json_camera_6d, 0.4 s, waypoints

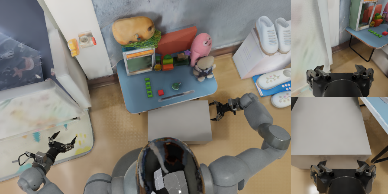R 428 109 1449, -58 29 76, -1 -94 34, 96. L -423 202 1160, 24 -52 82, 96 26 -11, 97. Camera 1545, -1 -34 -94
{"right": {"position": [0.428, 0.109, 1.449], "rotation": [-0.816, -0.192, -0.544, -0.009, -0.939, 0.345], "gripper": 0.096}, "left": {"position": [-0.423, 0.202, 1.160], "rotation": [0.157, -0.812, -0.562, 0.959, 0.261, -0.109], "gripper": 0.097}}

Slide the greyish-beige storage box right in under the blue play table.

{"right": {"position": [0.387, 0.093, 1.455], "rotation": [-0.790, -0.162, -0.591, -0.060, -0.939, 0.338], "gripper": 0.097}, "left": {"position": [-0.423, 0.202, 1.160], "rotation": [0.157, -0.812, -0.562, 0.959, 0.261, -0.109], "gripper": 0.097}}
